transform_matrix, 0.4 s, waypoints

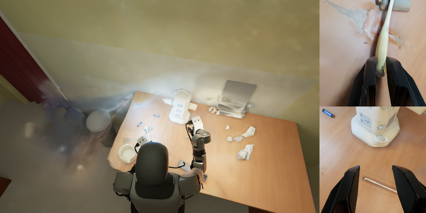R 348 -191 152, 68 28 -68, 37 -93 -1, 38. L 293 57 17, 73 -1 -69, 45 -74 49, 11. Camera -128 -25 1074, 56 3 -83, 5 -100 0
right matrix: 0.629 0.375 0.681 0.348 0.249 -0.927 0.280 -0.191 0.736 -0.006 -0.676 0.152; gripper: 0.038
left matrix: 0.517 0.455 0.726 0.293 0.669 -0.743 -0.011 0.057 0.534 0.491 -0.688 0.017; gripper: 0.011

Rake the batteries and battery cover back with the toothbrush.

right matrix: 0.629 0.376 0.681 0.348 0.250 -0.927 0.281 -0.191 0.736 -0.007 -0.676 0.152; gripper: 0.039
left matrix: 0.506 0.430 0.748 0.329 0.661 -0.751 -0.015 0.050 0.555 0.502 -0.664 0.056; gripper: 0.000
